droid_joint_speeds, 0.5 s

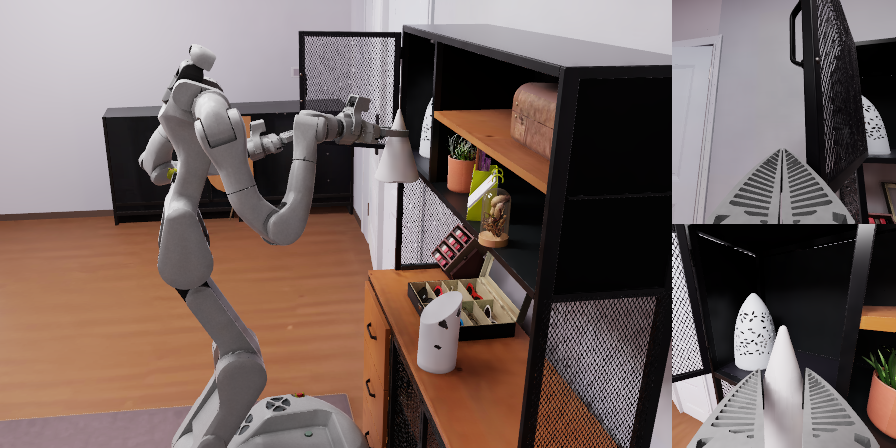R joints -54 -15 -16 -151 68 -73 -49, 427 20 612, 88 43 -18, 44 -90 0, 54. L joints 110 11 -48 -105 -46 -19 -40, 257 584 509, 96 6 27, 7 -100 0, 0. Base. Camera -219 -1862 1039, 22 91 -34, 97 -23 0

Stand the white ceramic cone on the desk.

[-0.11, -0.28, 0.14, -0.06, 0.11, 0.19, 0.11, 0.89, 0.09, -0.06, 0.01, -0.06, -0.03, -0.04, -0.11, 1.00, 0.000, 0.000, -0.002]
